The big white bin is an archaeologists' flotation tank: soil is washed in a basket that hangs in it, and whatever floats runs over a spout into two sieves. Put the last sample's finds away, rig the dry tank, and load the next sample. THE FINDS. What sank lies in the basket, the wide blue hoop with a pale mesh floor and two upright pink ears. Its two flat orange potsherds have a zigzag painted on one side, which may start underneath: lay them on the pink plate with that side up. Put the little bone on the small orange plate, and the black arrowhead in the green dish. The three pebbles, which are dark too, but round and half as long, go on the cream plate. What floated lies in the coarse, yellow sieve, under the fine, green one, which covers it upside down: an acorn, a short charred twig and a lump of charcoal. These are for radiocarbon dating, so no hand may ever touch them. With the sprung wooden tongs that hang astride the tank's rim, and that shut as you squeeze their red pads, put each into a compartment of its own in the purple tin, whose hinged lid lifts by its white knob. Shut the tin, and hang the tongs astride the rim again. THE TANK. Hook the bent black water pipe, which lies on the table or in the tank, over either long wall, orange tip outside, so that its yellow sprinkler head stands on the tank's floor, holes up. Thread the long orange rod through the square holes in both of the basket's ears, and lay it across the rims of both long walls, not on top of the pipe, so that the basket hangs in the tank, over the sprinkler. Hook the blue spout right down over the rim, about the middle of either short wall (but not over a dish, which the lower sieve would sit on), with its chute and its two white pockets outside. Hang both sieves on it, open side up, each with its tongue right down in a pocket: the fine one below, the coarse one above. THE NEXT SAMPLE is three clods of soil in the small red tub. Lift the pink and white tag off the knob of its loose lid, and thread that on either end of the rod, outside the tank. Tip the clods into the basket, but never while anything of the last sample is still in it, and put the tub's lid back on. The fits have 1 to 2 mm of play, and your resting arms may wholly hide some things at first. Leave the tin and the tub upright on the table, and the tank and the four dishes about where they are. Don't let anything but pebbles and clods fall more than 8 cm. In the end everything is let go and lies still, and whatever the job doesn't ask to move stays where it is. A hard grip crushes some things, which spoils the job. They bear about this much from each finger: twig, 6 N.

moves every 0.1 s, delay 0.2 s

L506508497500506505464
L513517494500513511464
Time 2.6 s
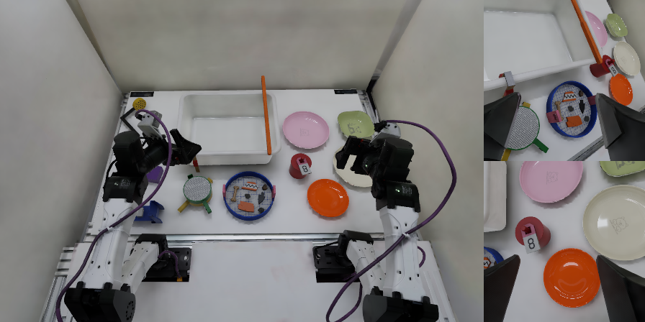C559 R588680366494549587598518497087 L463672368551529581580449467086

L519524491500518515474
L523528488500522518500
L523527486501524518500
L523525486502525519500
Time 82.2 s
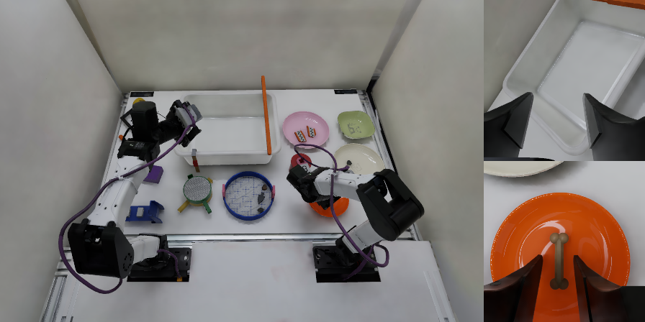C559 R585735356567563538550499414035 L466672391565531570557541429057

R499486500
R498473500
R492465500497497502500
R486463499495494503500
R478469493488488503500
R470474488482483503500
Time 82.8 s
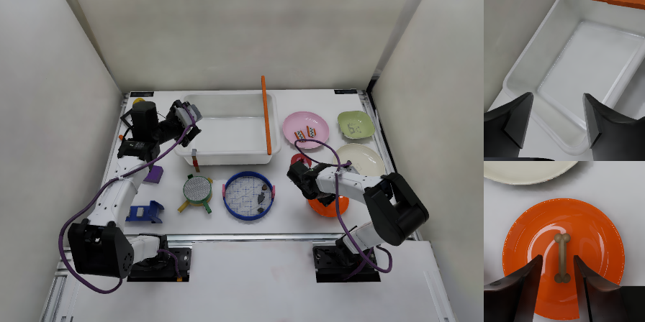C559 R584728357567563539550500414035 L466672391565531570557541429057

R464480486479479504500
R463483485478478505500
R465489484479478504500
R466493485479478504500
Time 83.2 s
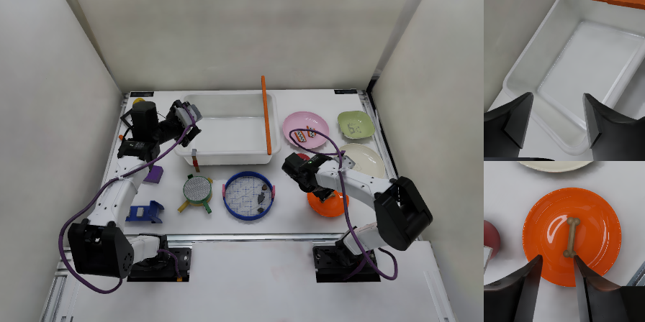C559 R576719356560569541562493422035 L466672391565531570557541429057

R465496486480478504500
R465498487481478504500
R463499487482477505500
R462499487483477505500
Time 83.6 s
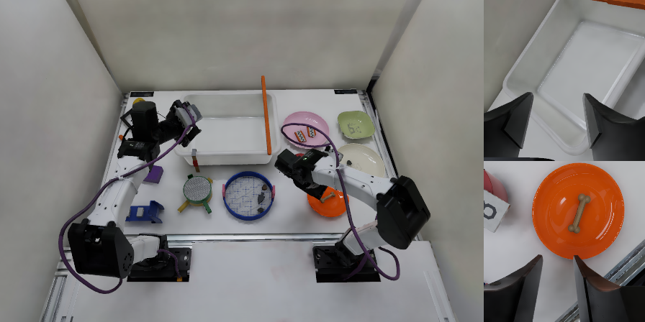C559 R567716354550577539576483437035 L466672391565531570557541429057

R461498487483476505500
R461498488483476505500
R461498488484475506500
R461498488484475506500
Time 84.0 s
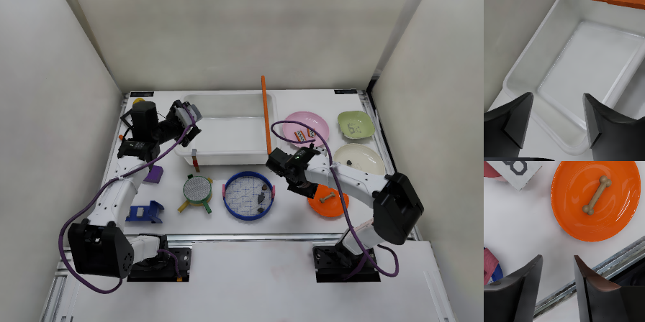C559 R557715351540584537587478456035 L466672391565531570557541429057

R460498488485474506500
R458497488485474507500
R459497488486473507500
R459497488486473507500
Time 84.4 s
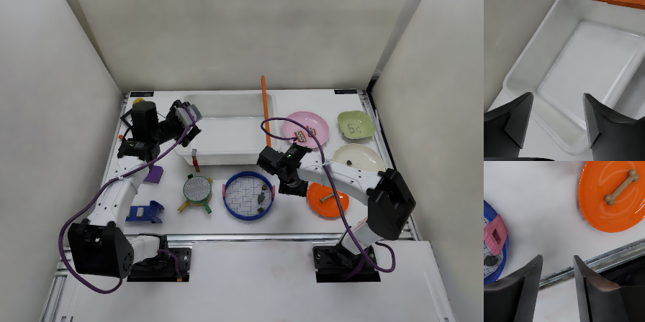C559 R548714349530589533595476479035 L466672391565531570557541429057

R459498488487473507500
R459499489487473508500
R458502489487472508500
R457504490487471509500
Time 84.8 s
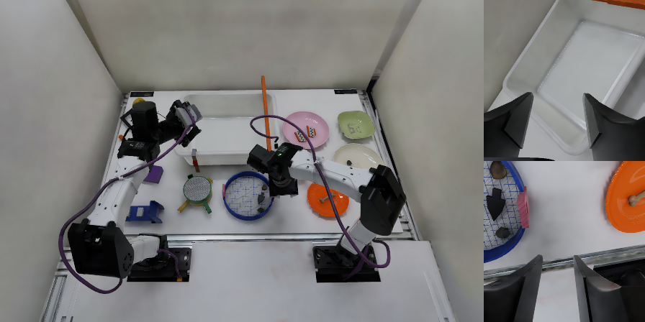C559 R539713347520594529598478503035 L466672391565531570557541429057

R456509491488470510500
R457513492489470511500
R461519495491472511500
R464521498492475512500
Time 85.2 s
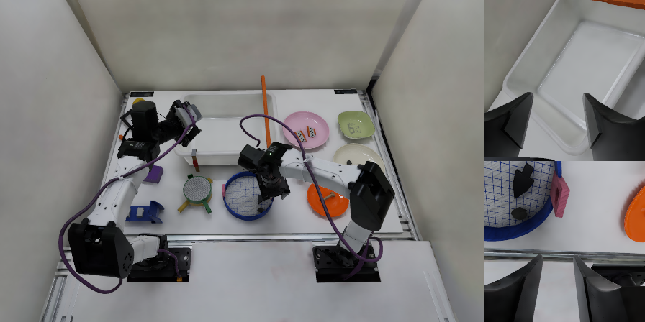C559 R531715344512597520594482528035 L466672391565531570557541429057

R468522499494479511500
R474519499495483510500
R479518497496486509500
R483518496496488507500
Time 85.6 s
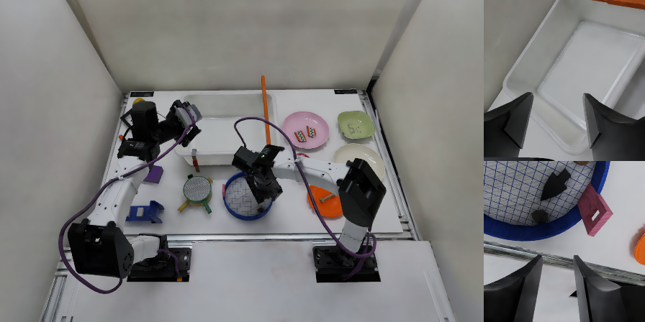C559 R524720344503599515588490547035 L466672391565531570557541429057

R485518496496489507500
R485517497496490506500
R486517497496491506500
R486515497497491506500
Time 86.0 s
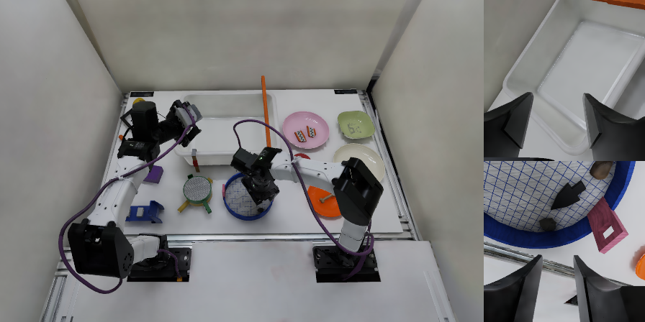C559 R522724344499599513583493555035 L466672391565531570557541429057

R487516497497492506500
R489513497497493506500
R489510497497495505500
R490508497497496505500
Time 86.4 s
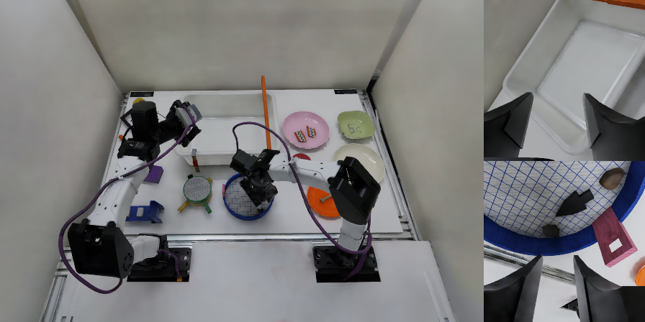C559 R521727345497599512580495559035 L466672391565531570557541429057

R491507497498497505500
R491506497498497505500
R491506497498497504500
R493504497498497504500
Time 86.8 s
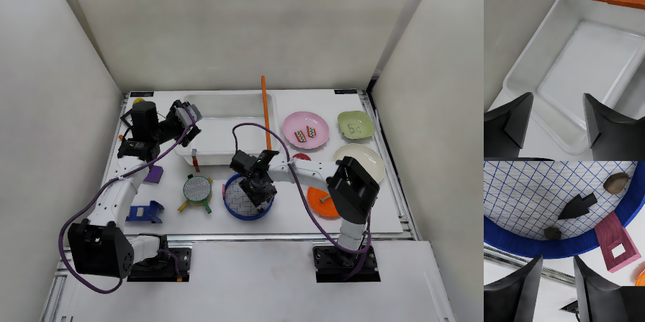C559 R520728344496599512579496561035 L466672391565531570557541429057

R494503498498498503500
R497502498
R499501499
hold
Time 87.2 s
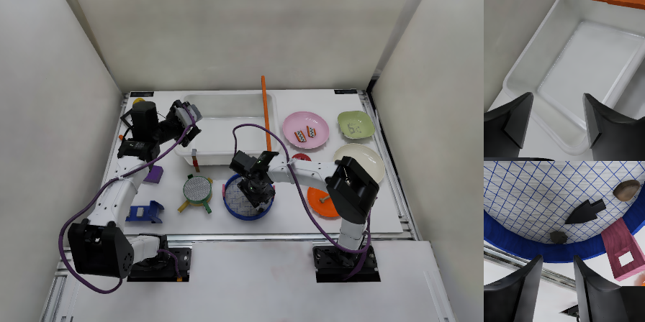C559 R519729344492599510578500562035 L466672391565531570557541429057

hold
hold
R501508500
R501514501
R500516501
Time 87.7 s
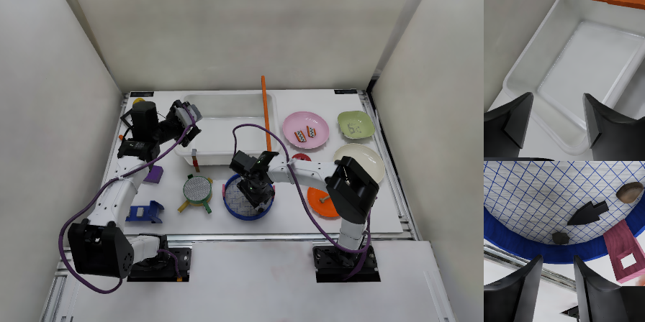C559 R518729344492599509578501563035 L466672391565531570557541429057

R499515502
R497511503
R496509503
R497509503
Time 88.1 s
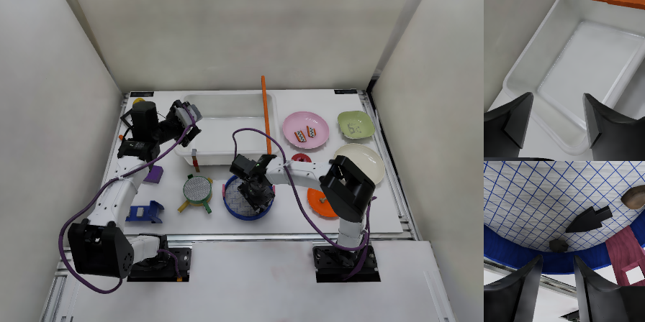C559 R519734343493599508578500563035 L466672391565531570557541429057

R497509503
R498507503
R498505503
R498504503
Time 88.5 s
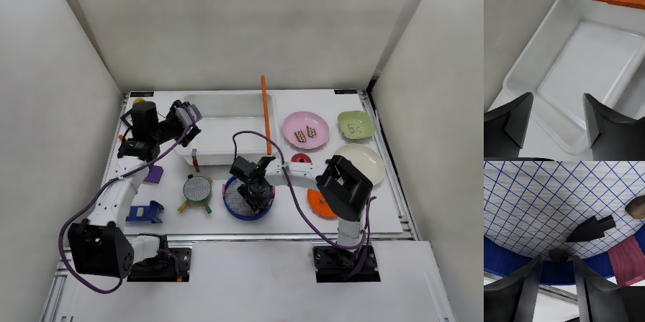C559 R519737344493599508578500563035 L466672391565531570557541429057

R498503502
R499502501
hold
hold
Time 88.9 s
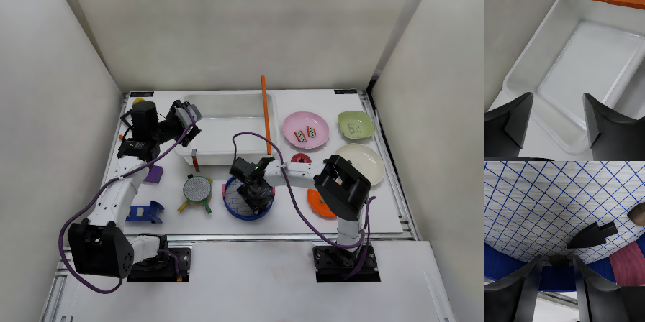C559 R518739344492599509578501563035 L466672391565531570557541429057

hold
R500500501501500500465
R500500501501500500465
R499501501500501500478
R499501500500501501479
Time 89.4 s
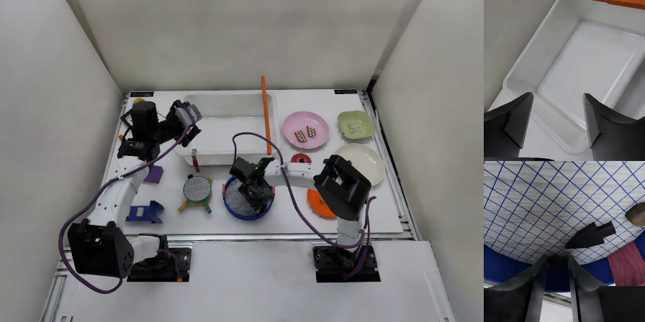C559 R518739344493599509578500563023 L466672391565531570557541429057

R499500500500501501479
hold
R500482499
R501463499500500500490
R508454497500502500490
R514446496500504501490
R530440493501508502490
R545439490501511501490
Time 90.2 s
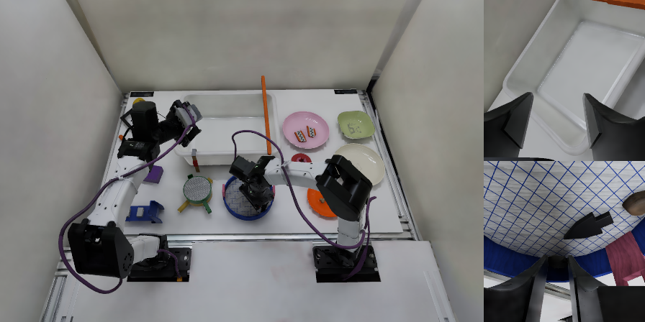C559 R520735343494599508578499563022 L466672391565531570557541429057

R553447492500514500490
R557460493499514498490
R549475493497512496490
R546486501497513495490
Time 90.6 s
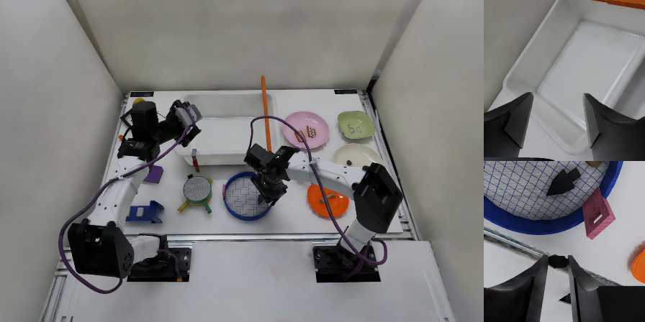C559 R529719343489599512583502555022 L466672391565531570557541429057

R545490507497514496490
R547491514498516497490
R537491510499511498490
R534492511500510499490
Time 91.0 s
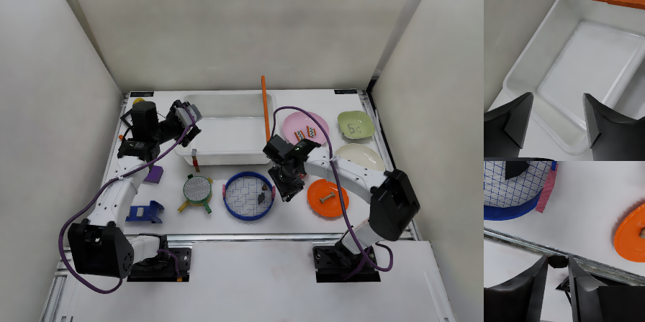C559 R542716346494599511591501541022 L466672391565531570557541429057

R534494512500509499490
R539495518500512499490
R543494522500514499490
R541495522500513499490
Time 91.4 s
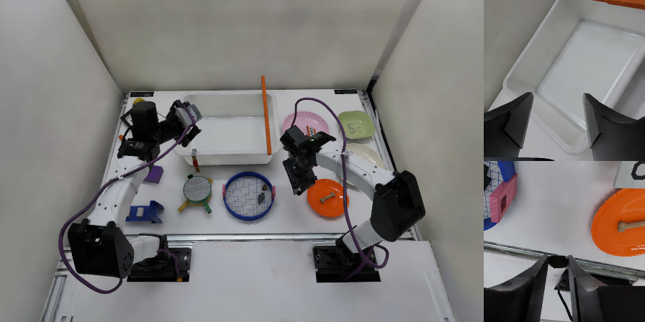C559 R552715353496599511596501527022 L466672391565531570557541429057

R539496523500512499490
R525495517500507499490
R524494520501507499490
R525492526503509500490
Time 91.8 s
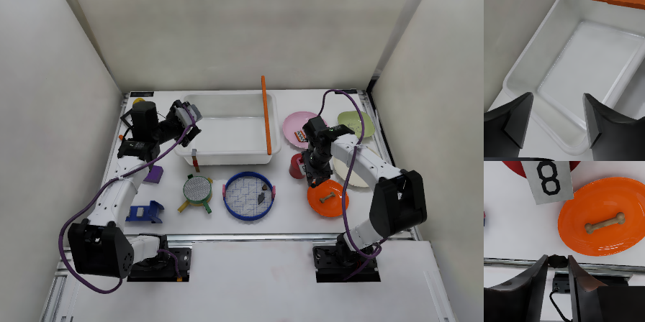C559 R566716359499599510600500509022 L466672391565531570557541429057

R532490533504512500490
R539492535504514500490
R538493534504513500490
R537494532503512499490
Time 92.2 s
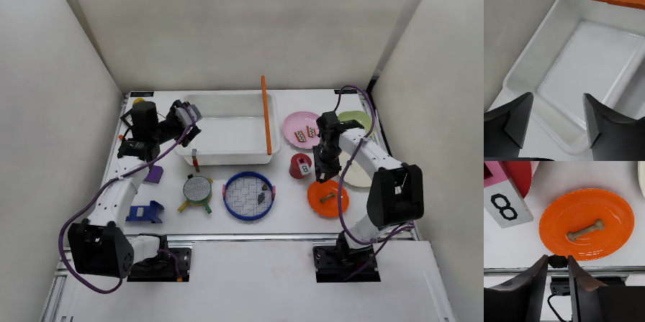C559 R574718365500600509600500497022 L466672391565531570557541429057

R537497530503511499490
R538500529503510499490
R539502526503508499490
R540504524504507499490
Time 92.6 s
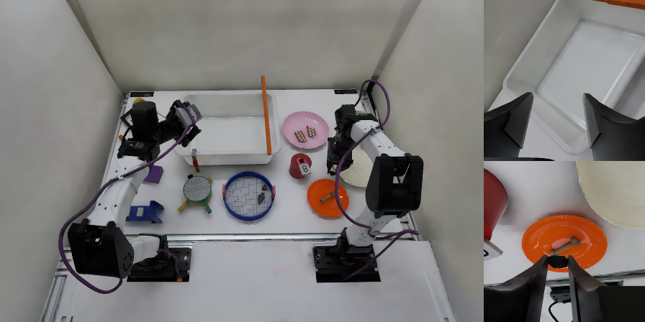C559 R586720374502600509598500481022 L466672391565531570557541429057

R540506524504506499490
R536505522504505499490
R536506523504504498490
R535505522505504498490
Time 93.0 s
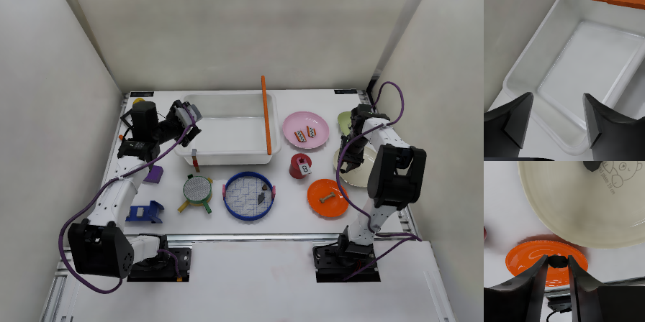C559 R598725378503600508596500471022 L466672391565531570557541429057

R527501519505502498490
R524501517504502499490
R521500517504501499490
R516498516504500499490
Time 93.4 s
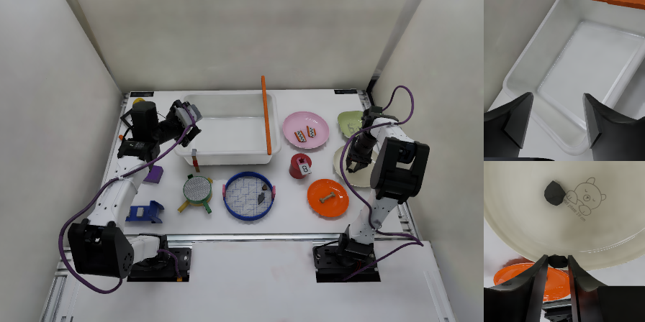C559 R608730382504600508593499464022 L466672391565531570557541429057

R511501513503499499490
R507501511503499499490
R505503510503499499490
R504504508503499499490
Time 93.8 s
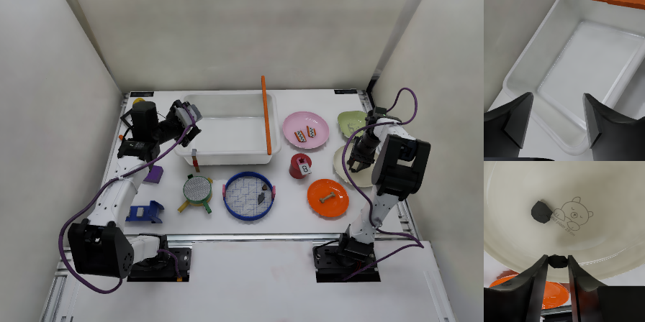C559 R611733384504600509593500463022 L466672391565531570557541429057

R504502506
R503503503
R502505500
R501508499
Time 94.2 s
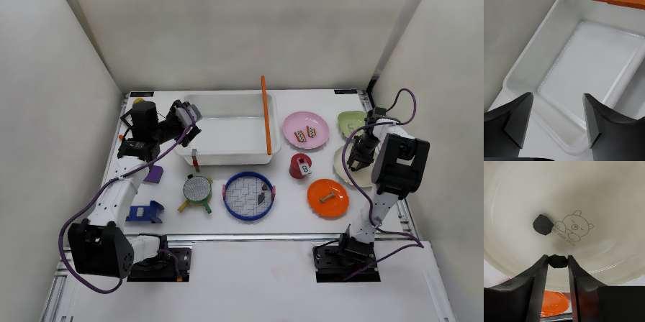C559 R612734386505599512593500464022 L466672391565531570557541429057

R501508498
R502504499
hold
R502498500
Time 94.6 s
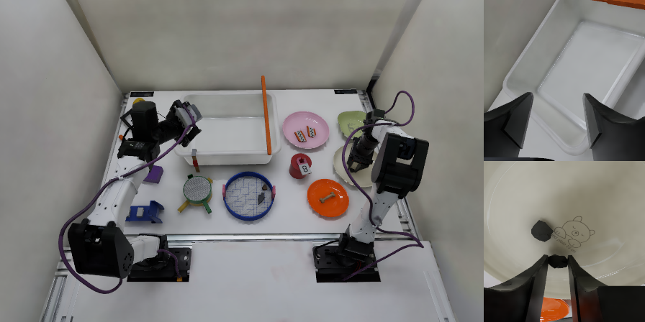C559 R612737386504599511593500464022 L466672391565531570557541429057

R502498499
R501498499
R501498499
R500498499
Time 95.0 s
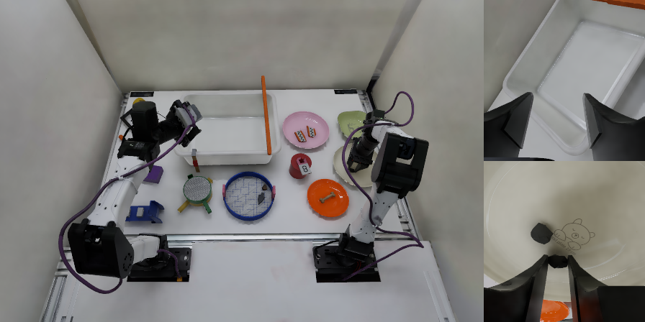C559 R612737386505599512593500464022 L466672391565531570557541429057

hold
R500498499
hold
hold
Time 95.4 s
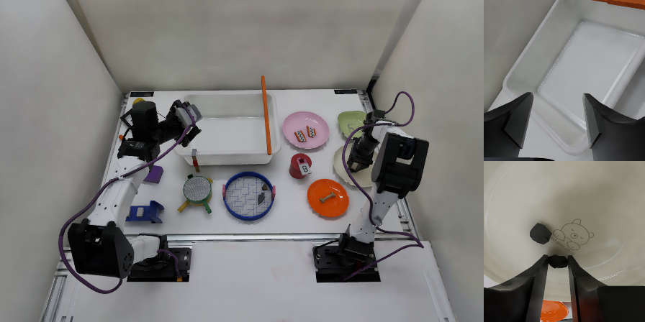C559 R612737386505599512593500464022 L466672391565531570557541429057

hold
R500498501
R500498502
R500498502
R501498502
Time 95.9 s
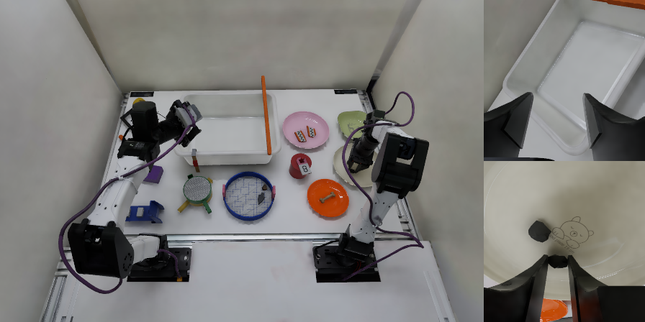C559 R612737385504599511593500464022 L466672391565531570557541429057

R501498503
R501498503
R501498503
R501499502
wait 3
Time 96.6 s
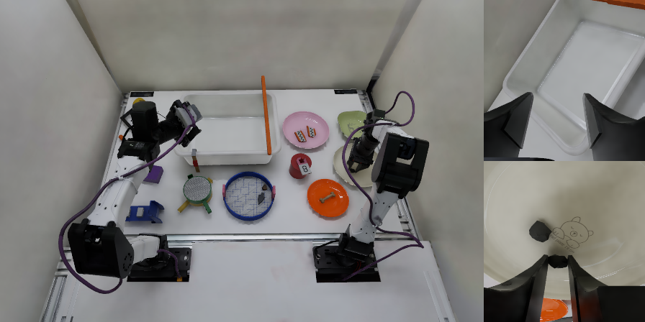C559 R612737386504599511593500464022 L466672391565531570557541429057

R500500501500500500514
R500500501500500500513
R500500501500500500512
hold
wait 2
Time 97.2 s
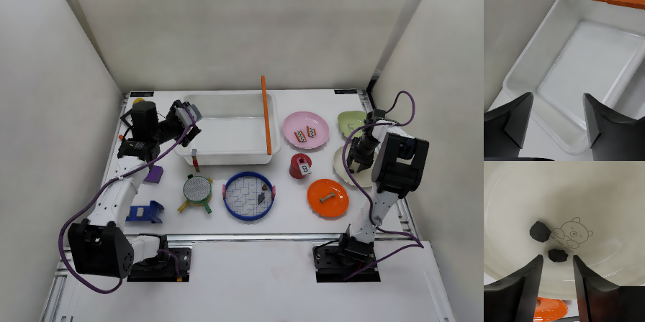C559 R612737386504599511593500464034 L466672391565531570557541429057

hold
R500483500
R500466500
R500445501
R500432500
R495423495500498500500
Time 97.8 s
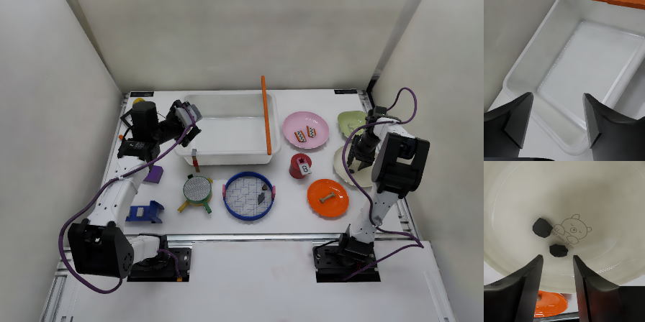C559 R613732387504599511593500464034 L466672391565531570557541429057

R490420489499496499500
R480434485497489499500
R472450484495482499500
R464471485493477499500
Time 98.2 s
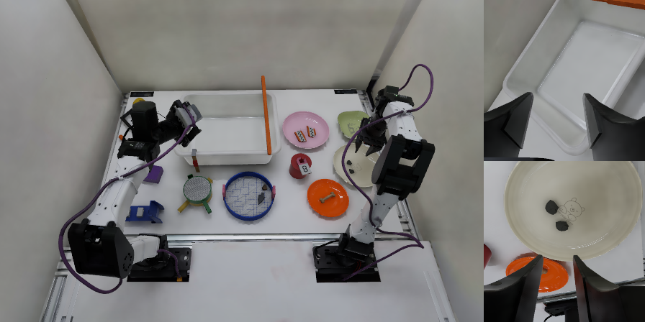C559 R614712391505599515594500465034 L466672391565531570557541429057

R464483487493475498500
R467490490495475497500
R469492494496474497500
R469492497498473497500
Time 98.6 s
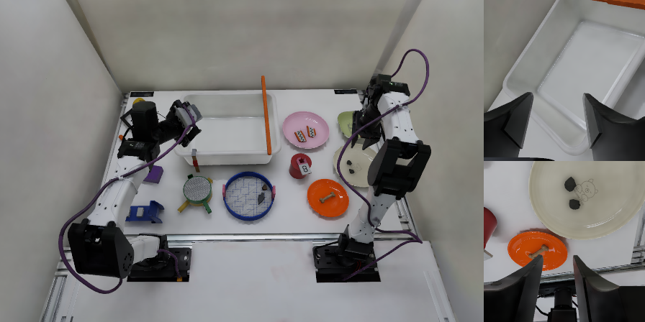C559 R604703389503599511599499484034 L466672391565531570557541429057

R469492498498473496500
R469494499499472496500
R469495498498472496500
R470496498498472495500
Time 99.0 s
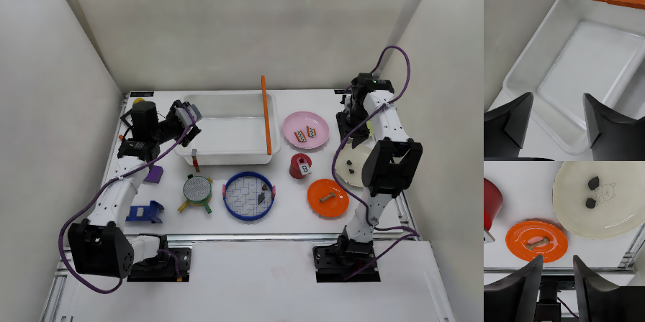C559 R594702389502600509599497510034 L466672391565531570557541429057

R471496497498472495500
R471497497498472495500
R472498496498472495500
R472499495498472495500
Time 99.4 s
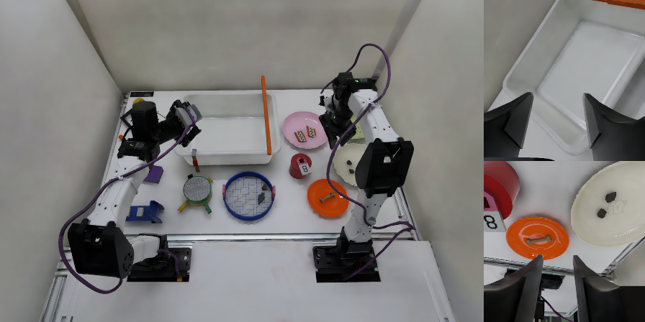C559 R584701389501600509593496536034 L466672391565531570557541429057

R472499495498472495500
R471500494498472494500
R471499494498471494500
R471500493498471494500
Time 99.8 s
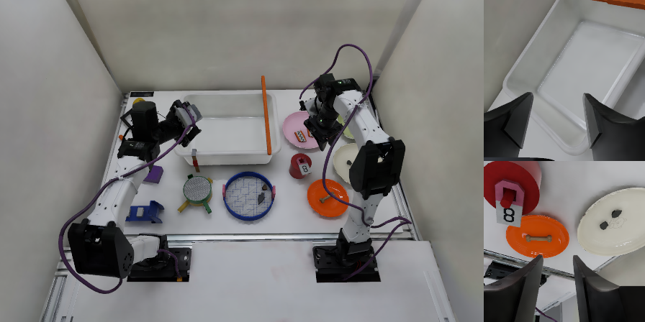C559 R574701388501600508580494560034 L466672391565531570557541429057

R472500493497472495500
R472501492497472495500
R472500491498472494500
R472501489498471494500
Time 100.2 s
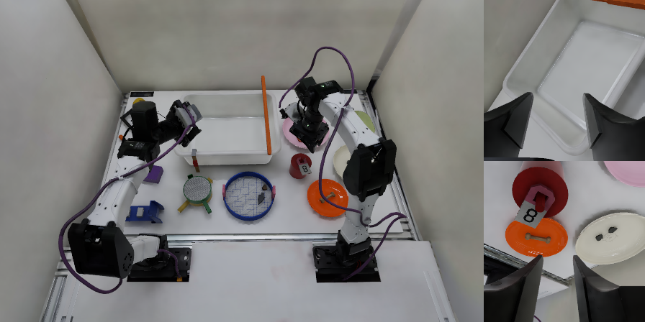C559 R564700386501600507560493580034 L466672391565531570557541429057

R471500488498471494500
R472500488498472494500
R473500487498472494500
R473501487498472494500
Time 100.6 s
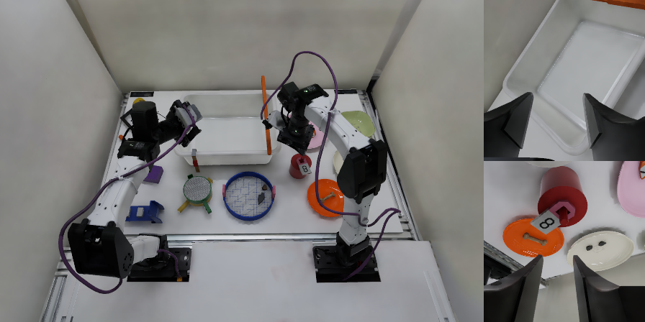C559 R554701383502600507536493593034 L466672391565531570557541429057

R473501486498472494500
R473501485498472494500
R473500484498471494500
R473500483498471494500
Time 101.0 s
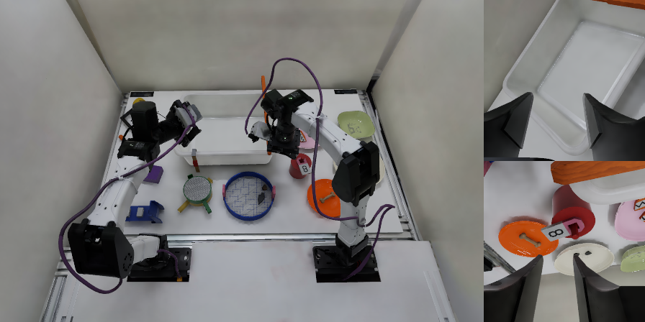C559 R544701379503600506510494599034 L466672391565531570557541429057

R474500483498471494500
R474501482499472494500
R475502481499472494500
R474504479499472494500
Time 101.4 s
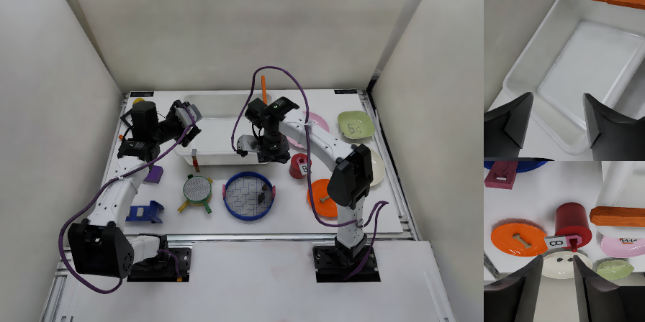C559 R535700373504600506482495598034 L466672391565531570557541429057

R474506478498471493500
R476514480498473493500
R479521482498475493500
R486533488499482494500
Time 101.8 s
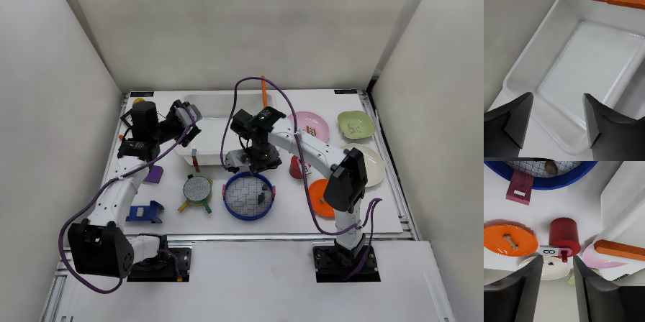C559 R525701367504600507456496590034 L466672391565531570557541429057

R491544492500487495500
R494551496500491496500
R494538499501494497500
R494534501502495499500
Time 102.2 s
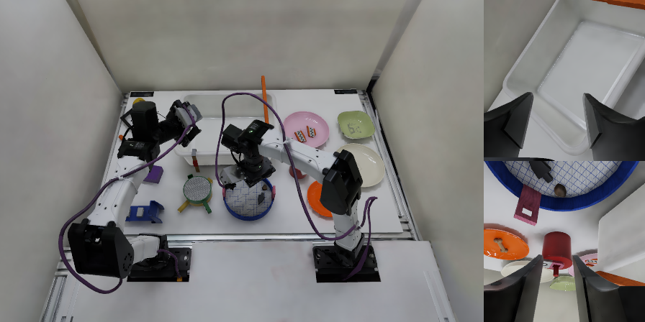C559 R521709363508600505441501581034 L466672391565531570557541429057

R496531500503496499500
R501532497502497498500
R501529496502498498500
R500524497502498499500
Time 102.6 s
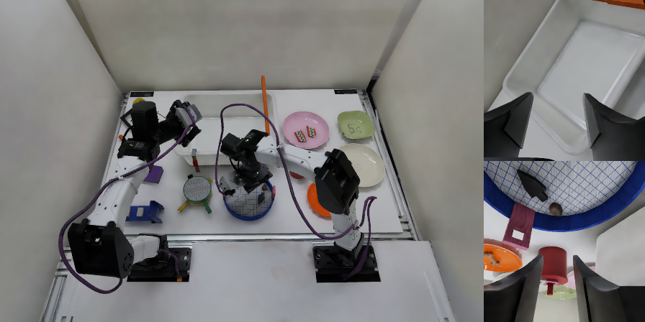C559 R520719363508600506439500579034 L466672391565531570557541429057

R500521497501498498500
R502520496501498498500
R503519495500498497500
R505519494500498497500
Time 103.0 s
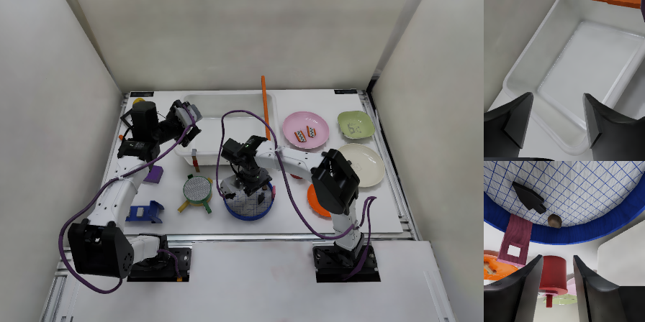C559 R520724363506600507439499579034 L466672391565531570557541429057

R505517494500498497500
R505518494500498497500
R505515494500498497500
R505512494500498497500
